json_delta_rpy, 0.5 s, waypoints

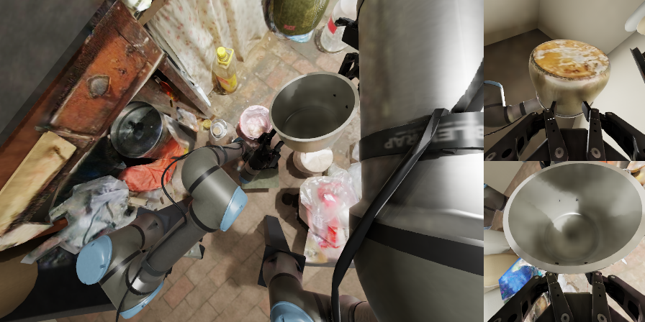R 650 -333 659, -51 3 -86, 76 49 -43, 56. L 512 -168 606, 62 -34 70, 76 49 -43, 56. Camera 390 -126 1097, 2 13 -99, 22 -97 -12

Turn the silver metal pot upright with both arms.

{"right": {"position": {"x": -0.6, "y": 15.6, "z": -8.2}, "rotation": {"roll": -0.4, "pitch": -4.6, "yaw": 10.5}, "grip": 0.63}, "left": {"position": {"x": -22.7, "y": -10.7, "z": -16.0}, "rotation": {"roll": 9.9, "pitch": 2.4, "yaw": 4.9}, "grip": 0.63}}
